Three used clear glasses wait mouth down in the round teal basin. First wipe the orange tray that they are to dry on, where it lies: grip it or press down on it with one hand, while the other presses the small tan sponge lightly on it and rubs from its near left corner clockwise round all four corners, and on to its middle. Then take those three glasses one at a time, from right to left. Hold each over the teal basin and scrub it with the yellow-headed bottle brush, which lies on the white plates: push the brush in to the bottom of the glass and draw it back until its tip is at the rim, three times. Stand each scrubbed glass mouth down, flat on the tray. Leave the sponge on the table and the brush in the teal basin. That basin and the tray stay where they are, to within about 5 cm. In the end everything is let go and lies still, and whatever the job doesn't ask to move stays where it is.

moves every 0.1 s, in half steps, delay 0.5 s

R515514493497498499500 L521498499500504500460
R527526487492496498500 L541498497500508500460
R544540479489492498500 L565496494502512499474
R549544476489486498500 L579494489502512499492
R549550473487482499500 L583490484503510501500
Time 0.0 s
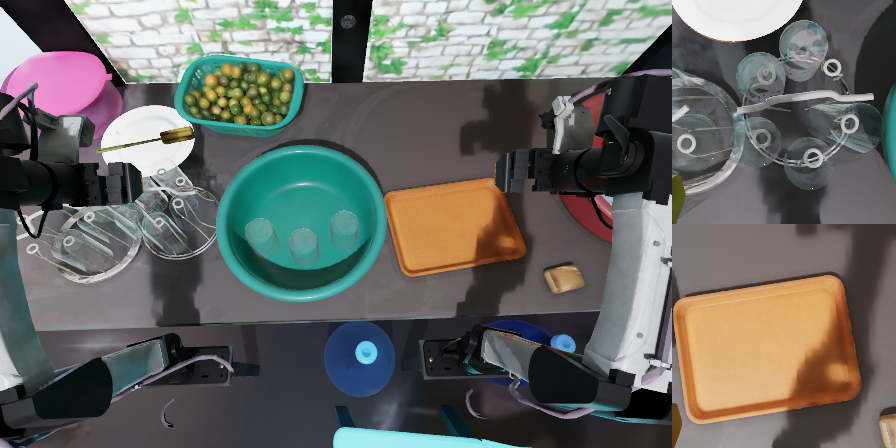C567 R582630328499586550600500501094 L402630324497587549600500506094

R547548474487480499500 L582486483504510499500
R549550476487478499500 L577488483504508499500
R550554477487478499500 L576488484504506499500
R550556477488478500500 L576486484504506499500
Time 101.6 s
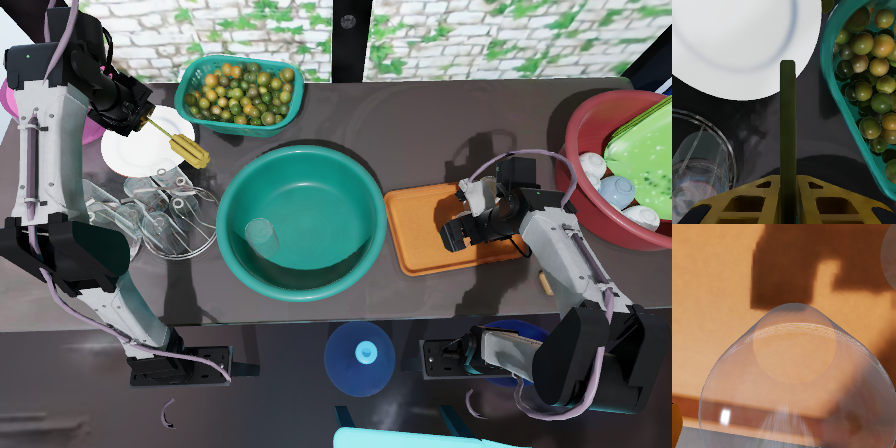C567 R573681322490597523594502533093 L403643370496590544557466575005

R412474497505470511500
R409480495503470512500
R406484494500468512500
R409486495500470512500
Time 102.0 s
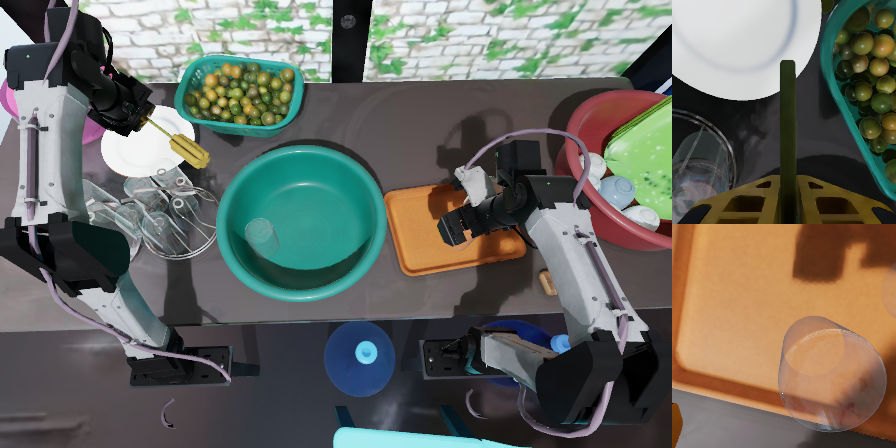C567 R566671323487595527590500543093 L403643370496590544557466575005

R410490497499470513500
R407490496500470512500
R408490498500470512500
R405492497502468513500
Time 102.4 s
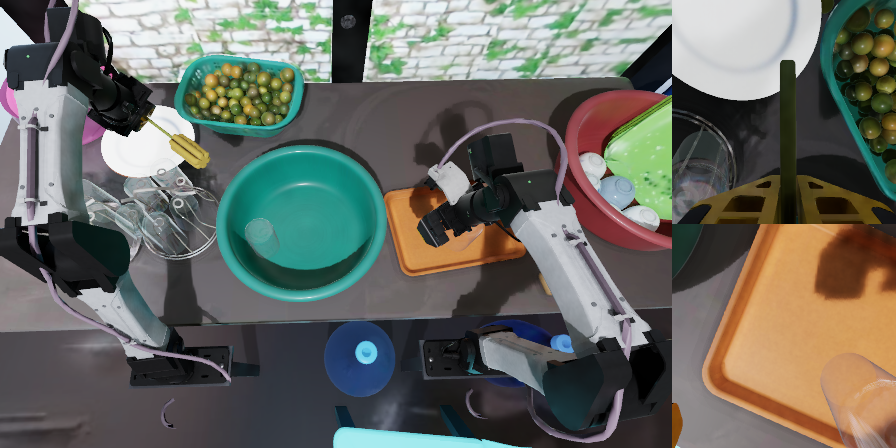C567 R553667324479594527581501559093 L403643370496590544557466575005

R403494498502468513500
R407494496500468512500
R406496494500466512500
R401496495503466512500
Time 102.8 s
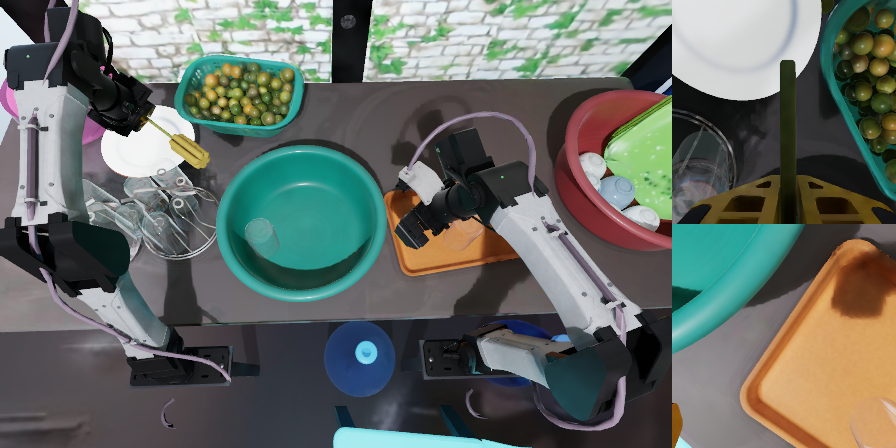C567 R539666323472593523569503572093 L403643370496590544557466575005

R405498493502466511500
R405498490500464512500
R402498492500464512500
R405498493502464511500
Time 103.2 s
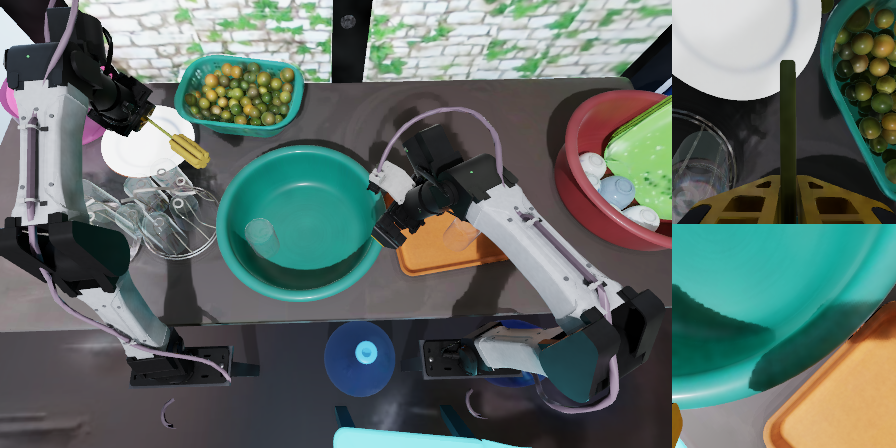C567 R526665324465592519557505582093 L403643370496590544557466575005

R404500488502464511500
R402500489500462512500
R406500487500464512500
R404504488500462512500
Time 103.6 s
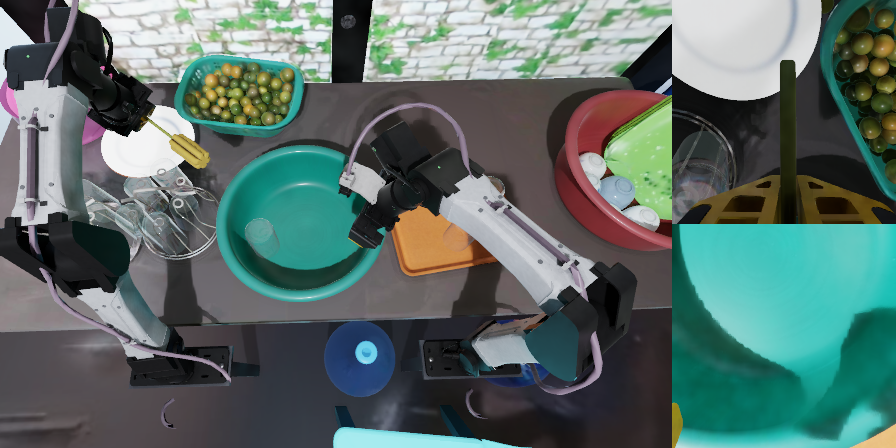C567 R510665325458590514540505592093 L403643370496590544557466575005

R402506485500462512500
R408508486500464512500
R406514484500462512500
R406516484500462512500
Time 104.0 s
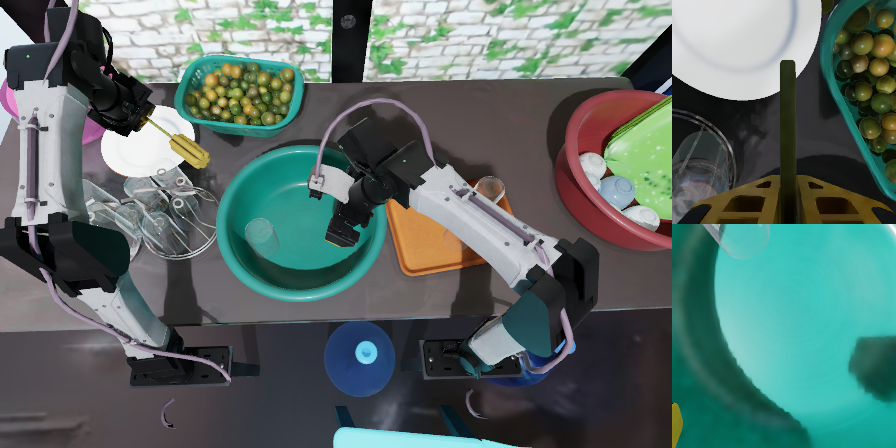C567 R498665325454588508525504597093 L403643370496590544557466575005

R411518484500464512500
R438514481498472508500
R448512482498476508500
R449510483500478507500
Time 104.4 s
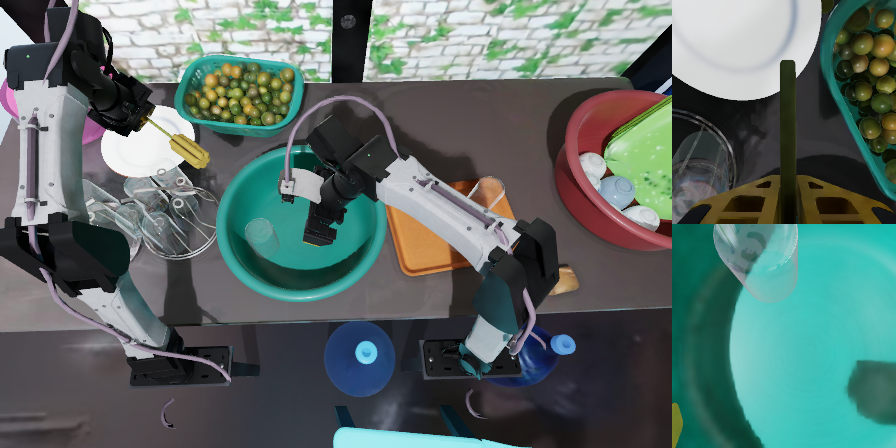C567 R484666325450586501508504600093 L403643370496590544557466575005

R449514481497478507500
R455518479496480505500
R465516480495482503500
R470512479495484503500
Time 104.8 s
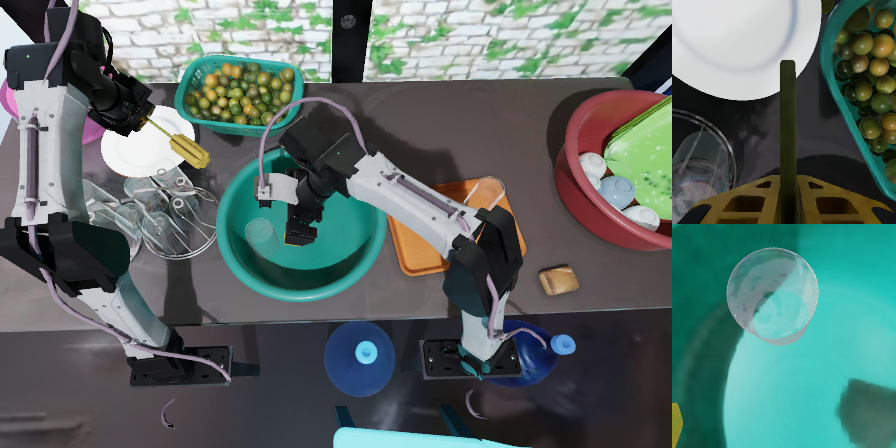C567 R473669326447585495494502600093 L403643370496590544557466575005

R470512479495486503500
R470512479495486503500
R471514478494486502500
R474514479494488502500
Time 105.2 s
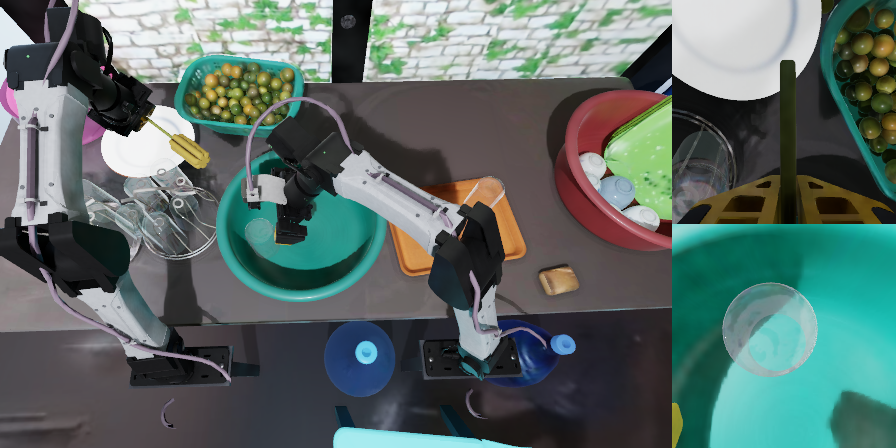C567 R467670326445583492486500599093 L403643370496590544557466575005

R479512478494490502500
R484510479494492502500
R487510480494492502500
R487510480493494500500
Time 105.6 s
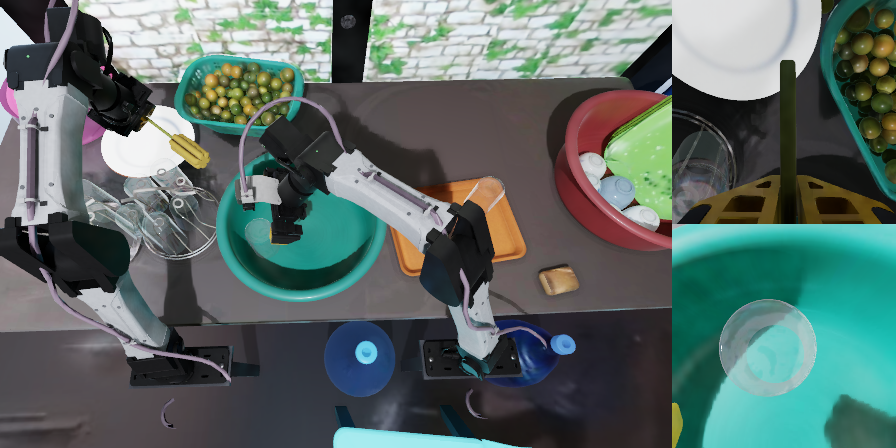C567 R464670326445583491481499598093 L403643370496590544557466575005

R487510480493494500500
R487510480493494500500
R491510482494496502500
R495506489
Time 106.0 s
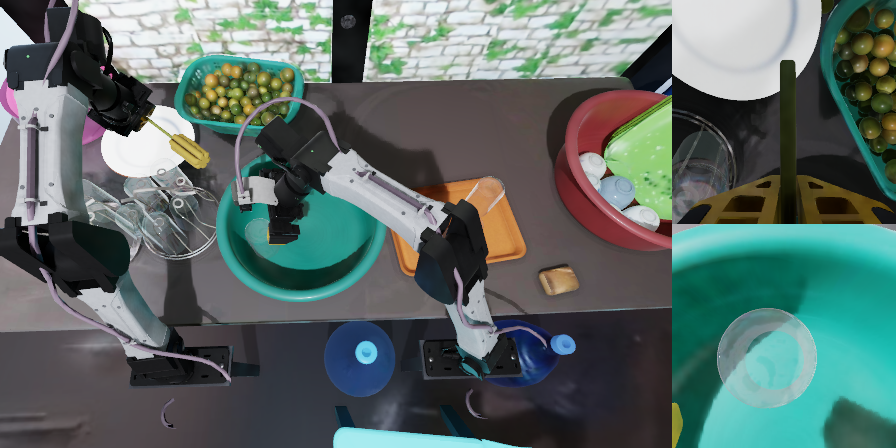C567 R463671326445583490479498598093 L403643370496590544557466575005

R498502494
R501504497
R502504499
R502506499
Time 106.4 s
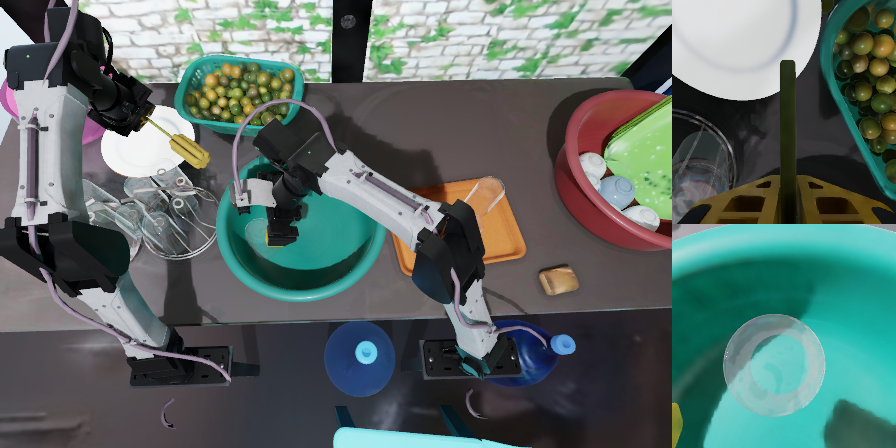C567 R461672324445583487477500597093 L403643370496590544557466575005

R503506498
R503502498
hold
R500496500
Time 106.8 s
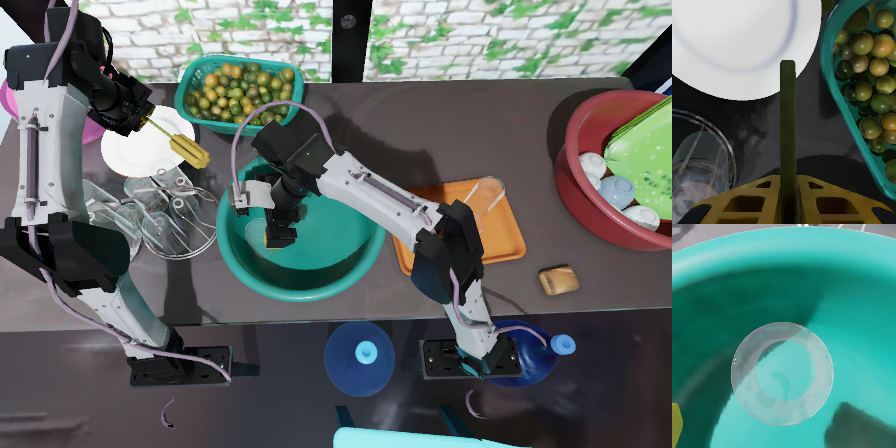C567 R461671324445582486476501597093 L403643370496590544557466575005

hold
hold
R496520493
R489544486
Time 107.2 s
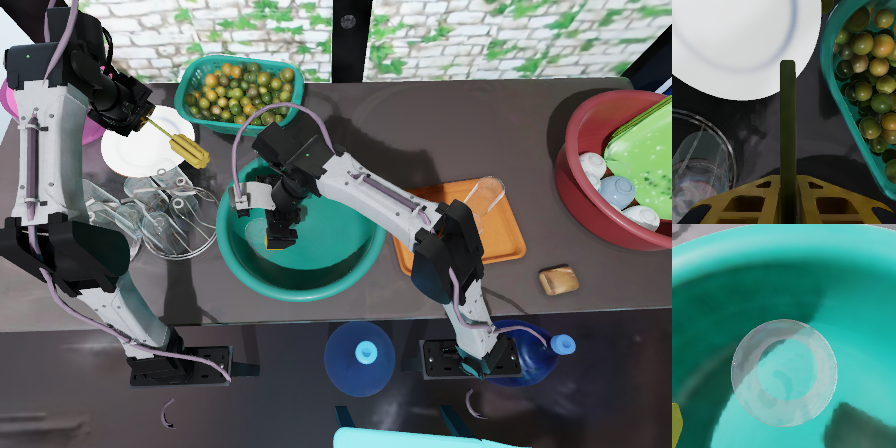C567 R461673323445582485476502597093 L403643370496590544557466575005

R494536483
R494530487
R491526497
R492532498
R493534497
R494532499
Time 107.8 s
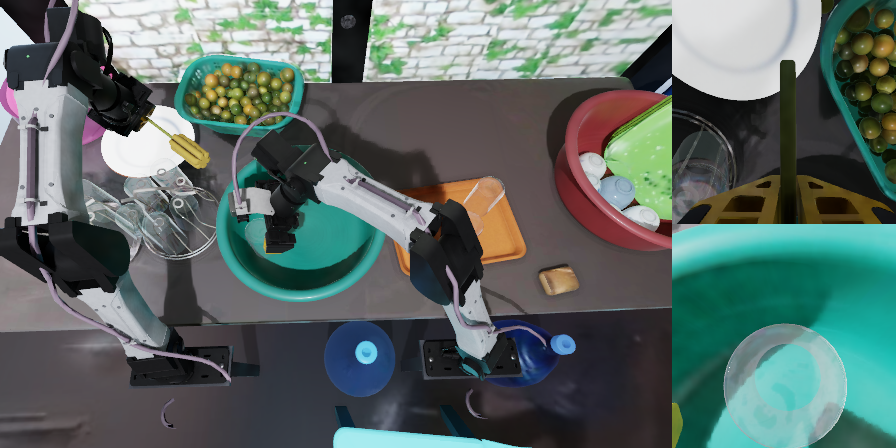C567 R459678322445582485476502597093 L403643370496590544557466575005

R498534504
R499534506500502493500
R498538508500502493500
R497540507500502493500
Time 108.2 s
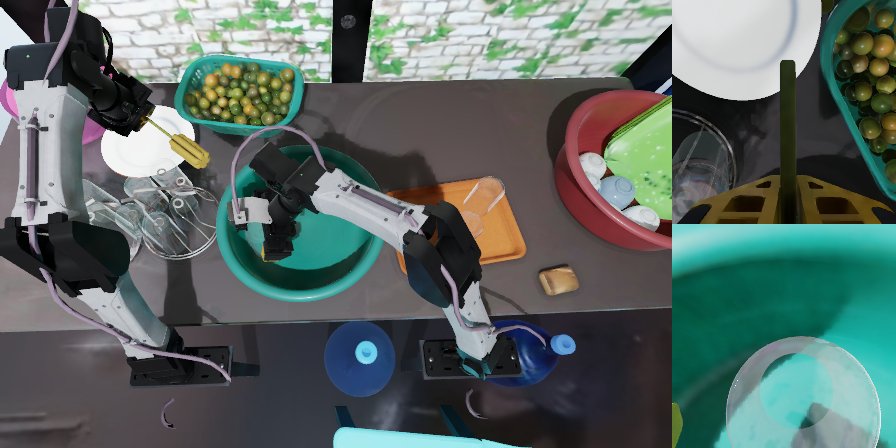C567 R457682320443581485475501597093 L403643370496590544557466575005

R495538508
R498534508
R500530507499502496500
R503528508498502494500
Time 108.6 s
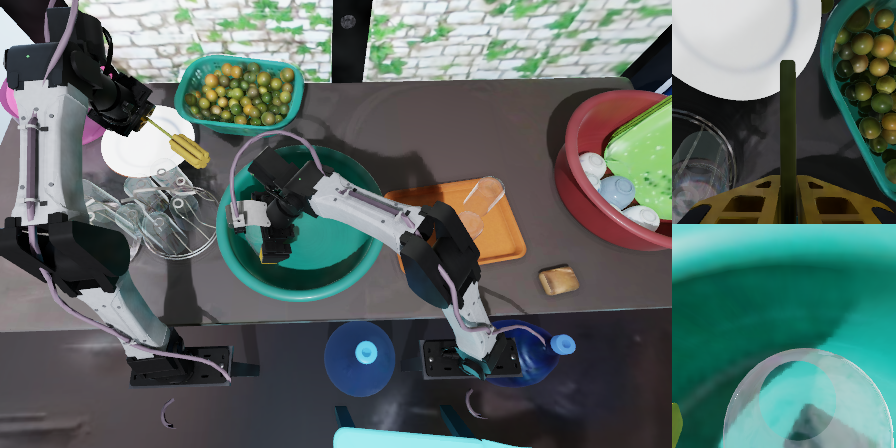C567 R456684320443581485475501597093 L403643370496590544557466575005

R503524505498502494500
R503524505500502493500
R503520505501502494500
R504520507501504494500
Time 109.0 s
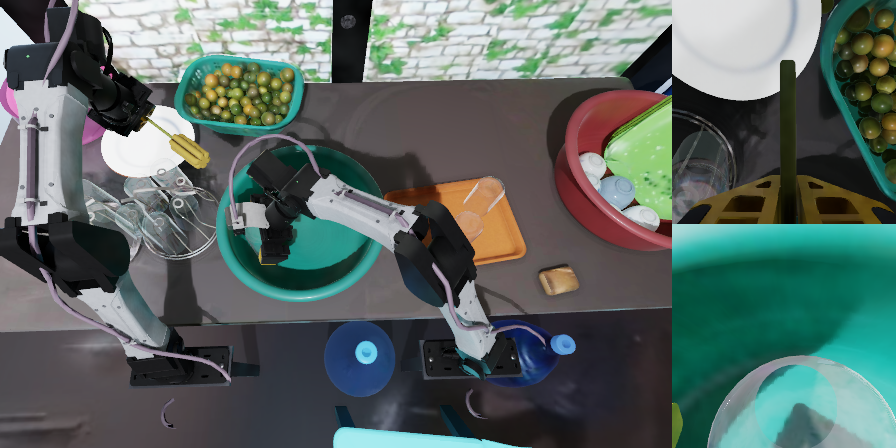C567 R455686320443581485475500597093 L403643370496590544557466575005

R503518505
R502512503
R502508503
hold
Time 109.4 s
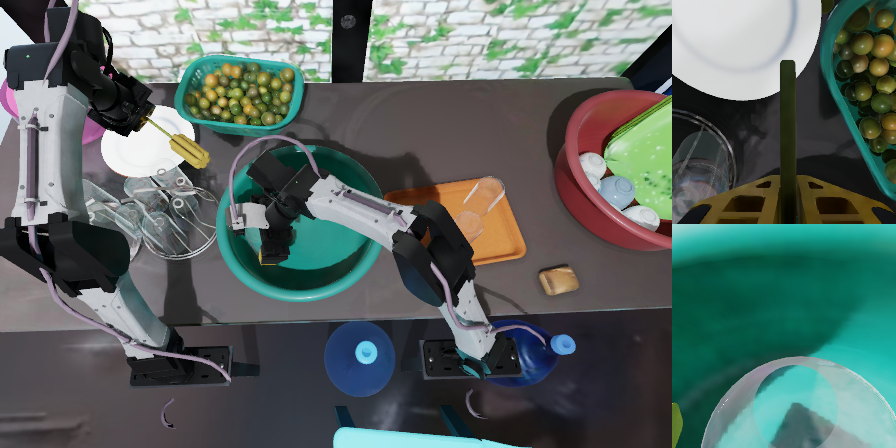C567 R455687320443581485475501597093 L403643370496590544557466575005

hold
hold
hold
hold
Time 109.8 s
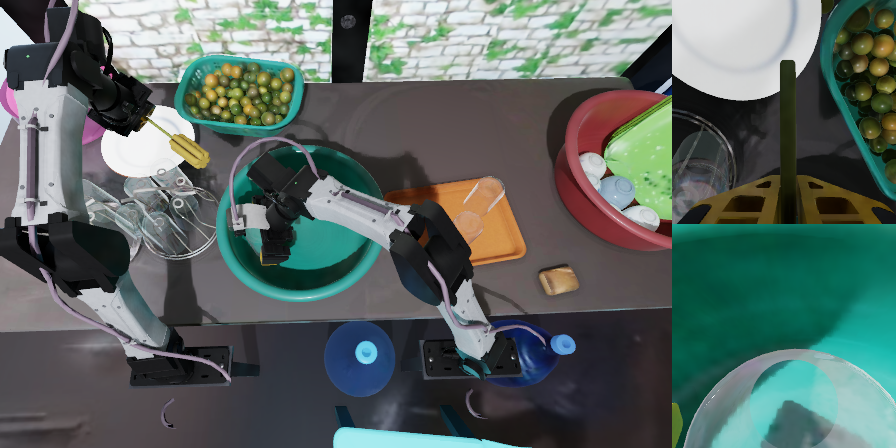C567 R456689321445582486476501597093 L403643370496590544557466575005

hold
R500498500498498501460
R500498500498498501460
R499498498498498501460
R499498498498498501460
R499498498498498501460
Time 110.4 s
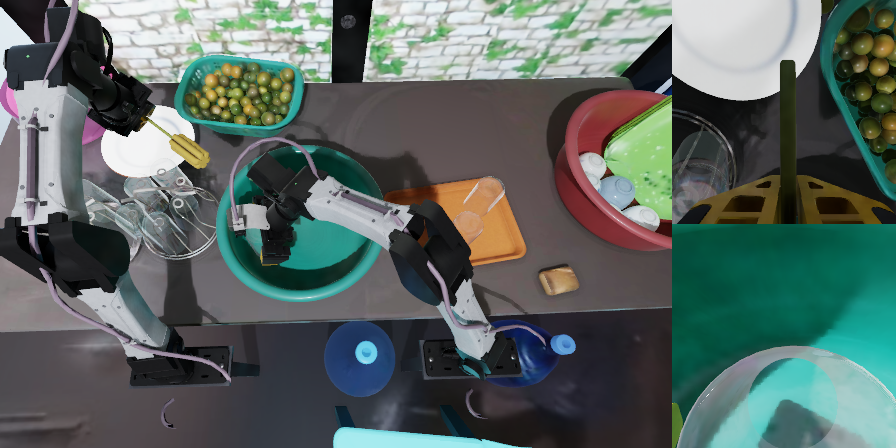C567 R456690321445582486477501597093 L403643370496590544557466575005

R499498498498500501460
hold
hold
R499474498
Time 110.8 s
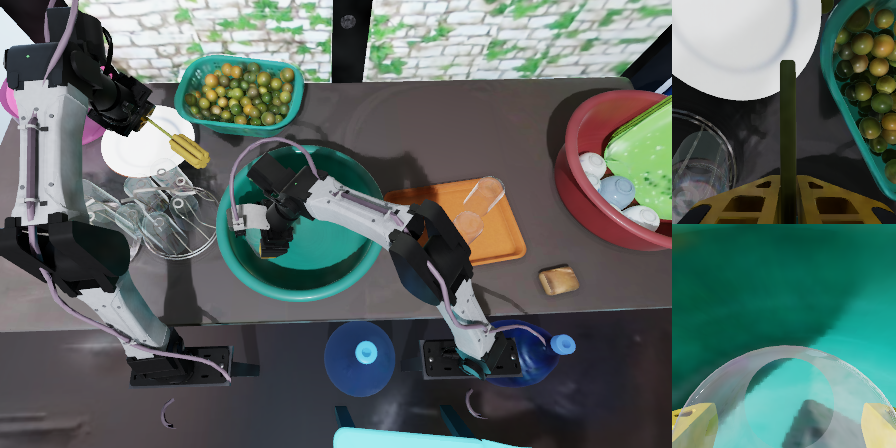C567 R456690321445582486477501597061 L403643370496590544557466575005

R498450501
R499420503503500505490 L508502497
R492396510510502515490 L517506494497498499496
R493374512513504520490 L525508491496498498496
R494376509513504520490 L523502492
R501354509520508535490 L542506487497498495496
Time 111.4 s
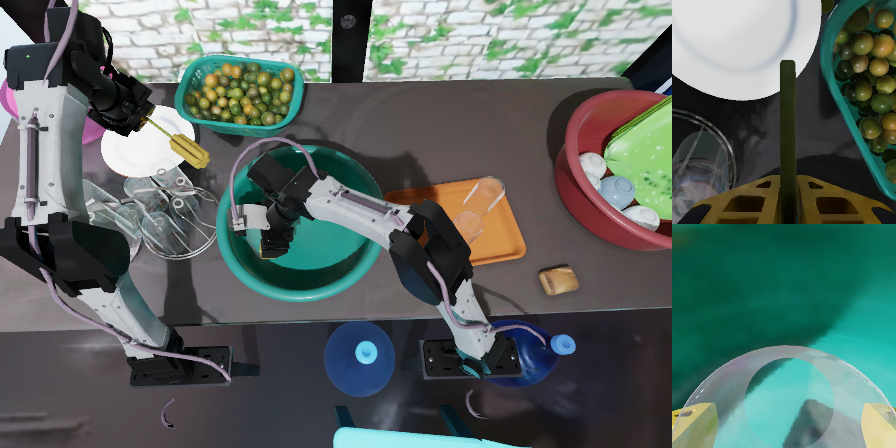C567 R457690320447583485477503597061 L403643370496590544557466575005

R510338508527512545490 L560510482496498493496
R520352501524512541490 L558508484496498493496
R536366496522514541490 L563510483496496491496
R544384498521518544490 L566514481495494489496
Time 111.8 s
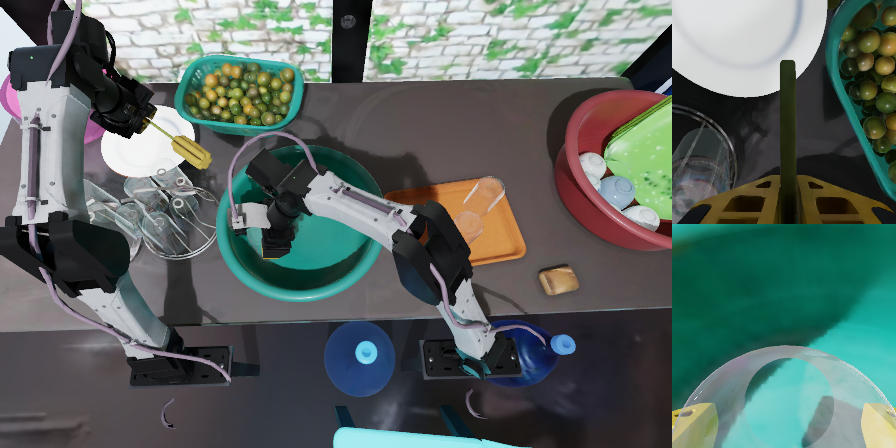C567 R458686319449585483477506597061 L403645369496591542555467577005

R559394495522520545490 L572518479493494490496
R565388494522520548490 L574516478495496489496
R571390492523520550490 L568514480495494489496
R574396490523520550490 L563512480495494489496
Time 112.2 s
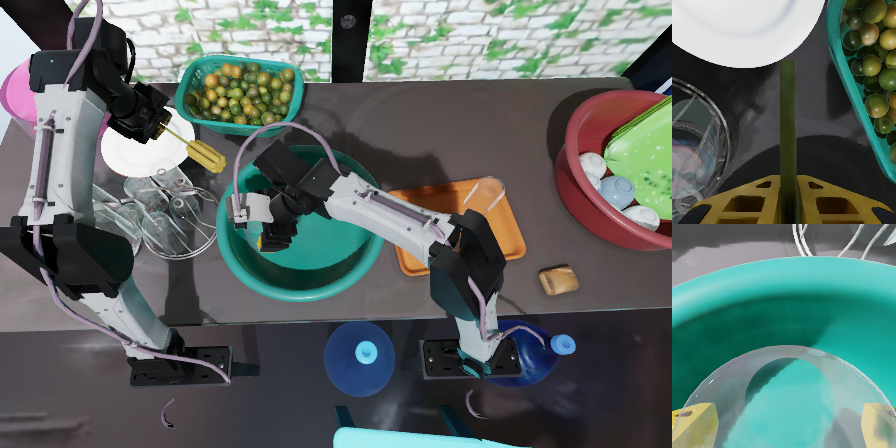C567 R458668319433574495481489598061 L411648367499592539553468578005

R579406487522520548490 L560512482495494489496
R581414485521520546490 L557512482495496489496
R584418486522520548490 L553510482495496492496
R586420485522522548490 L551508483496496493496
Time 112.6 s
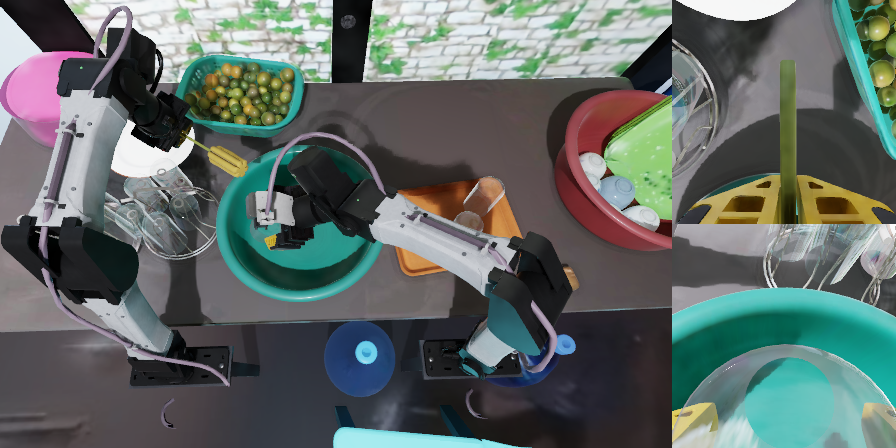C567 R465659318419559508492476597061 L421652364503594535550468581005

R587424487522522548490 L550508485497496492496
R585426488521522546490 L544510483497498492496
R563444497513518532490 L532504487498498494496
R558448498512516530490 L530502488497498495496
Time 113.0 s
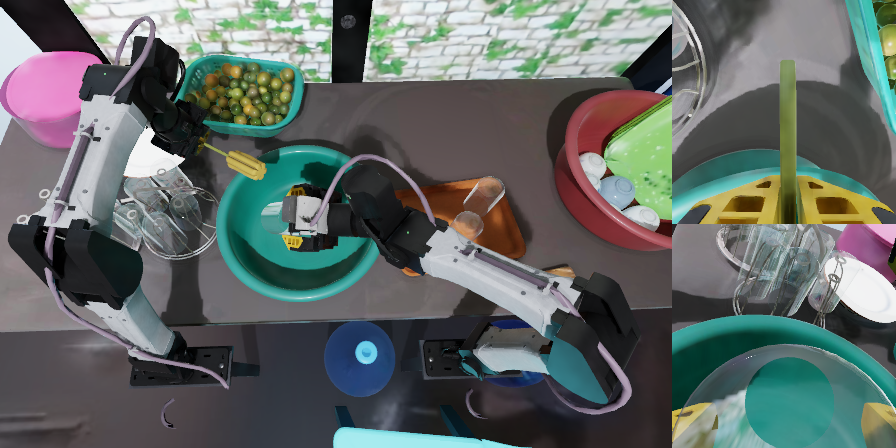C567 R476649316409535522508463593061 L429655361507595532546469583005

R557448499513518532490 L528500489
R560446497513518532490 L528502489
R549450499512516526490 L524504489
R534460504508512519490 L526504488499500496496
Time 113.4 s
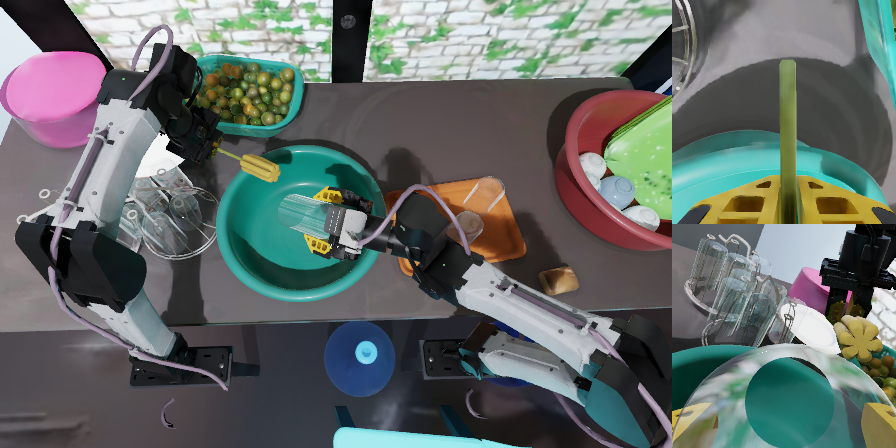C567 R488640313405510531524456587061 L435657359509595530544469585005

R523468506504512514490 L528504484498500494496
R520470506505510511490 L526502485
R520468506505510511490 L525500486
R519468507505510511490 L525502486
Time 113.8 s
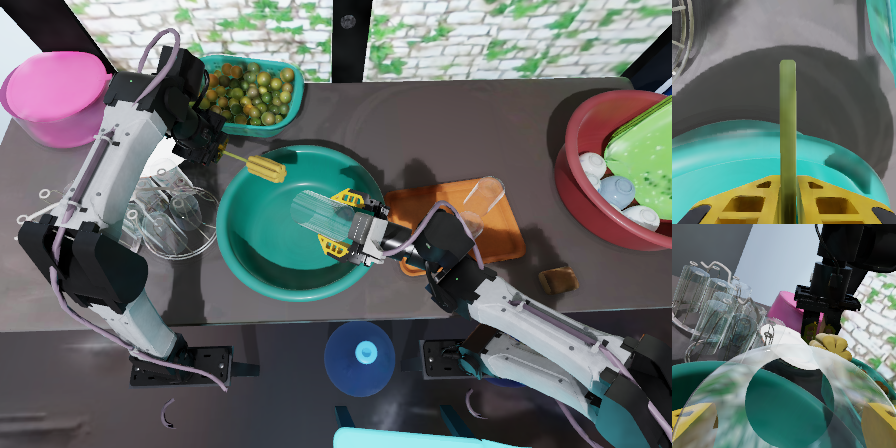C567 R494637312406496535533455583061 L438658358510595529542470585005

R519468507507510510490 L523502485498502497496
R516472506505510508490 L523504485
R512482507503508505490 L522504483
R508492505 L522504486498502497496
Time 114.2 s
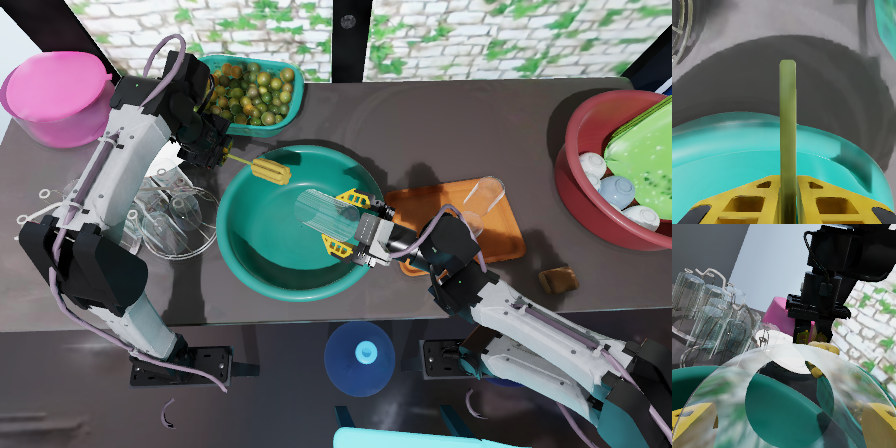C567 R495636312407494536535455583061 L440659357512595528541470586005

R502498503 L518500488
L515498493
L513496494
L513496494
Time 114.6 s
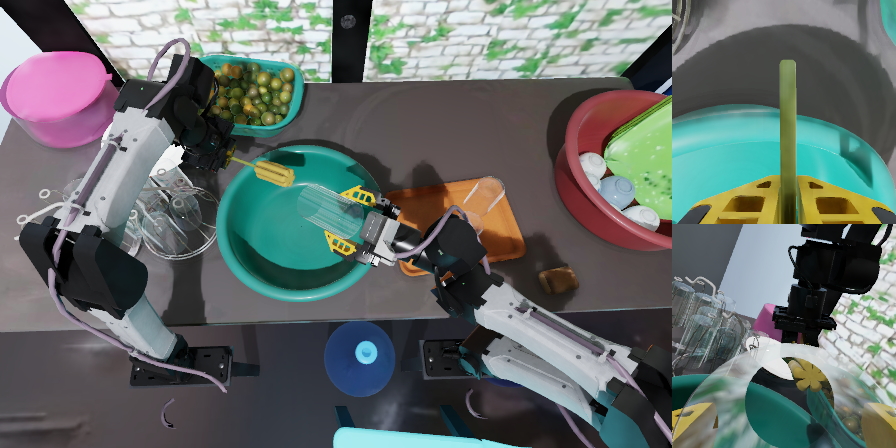C567 R497633312408490538539455580061 L442660356513595527540470587005

L513496494
L513496494
L508496495
L505498497
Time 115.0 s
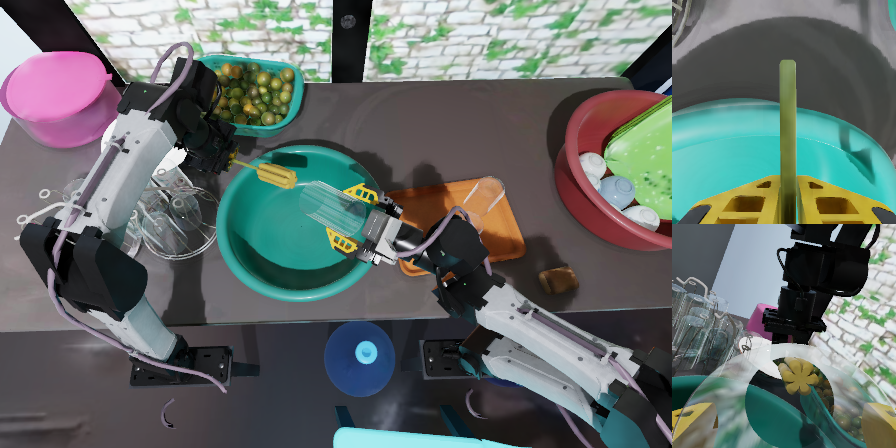C567 R498632313409489540541455579061 L443661355513596526539470587005

hold
hold
hold
hold
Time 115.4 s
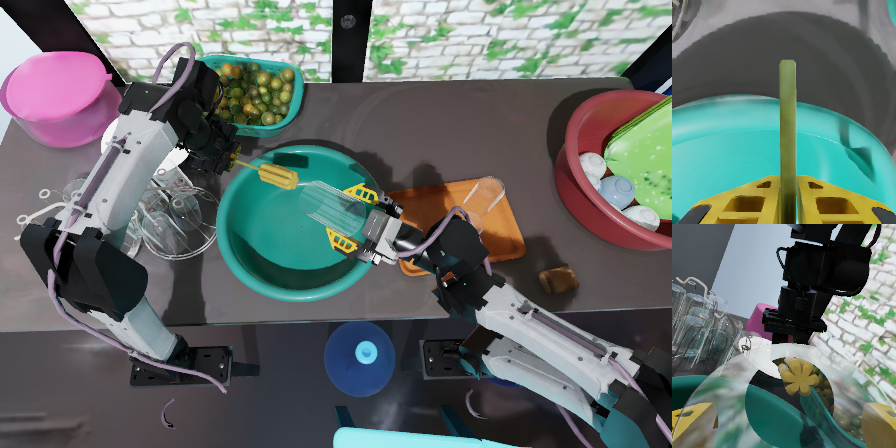C567 R498632313409489540541455579061 L444660354514595527540470586005

hold
L526498493500508500496
L554494484500516500496
L573494476500522500496
L575494475500522500496
L553494482503516501496
L534494490503510501496
L526476481503498501496
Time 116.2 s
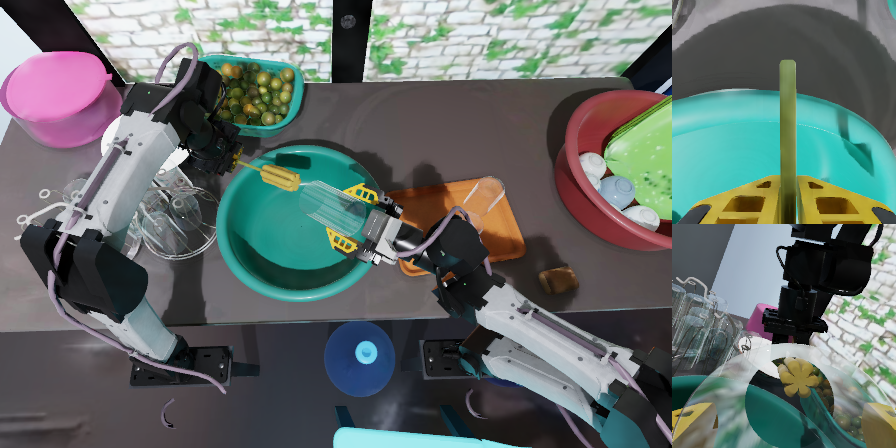C567 R498632313409489540541455579061 L447660354515595526542470585005

L528458465503490501496
L540448455503488501496
L548440460507490500496
L545448471509490499496
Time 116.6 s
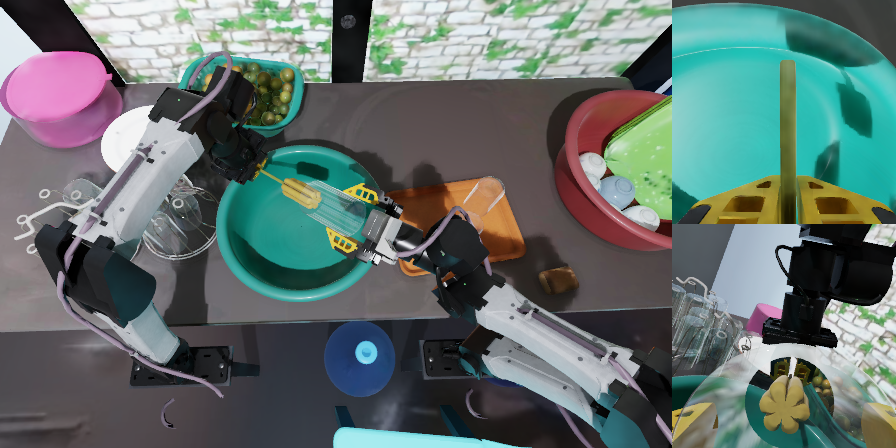C567 R498632313409489540541455579061 L459660349518595524552470580005

L537456476507490500496
L531460478506490501496
L521466489507492500496
L512474500508494502496
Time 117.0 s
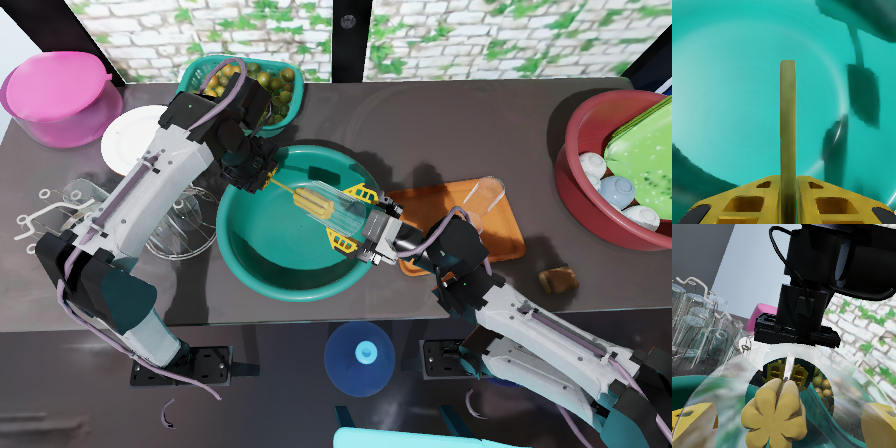C567 R498632313409489540541455579061 L465657341518596521552472581005

L485494521506496501496
L467506541
L467510541
L450524544
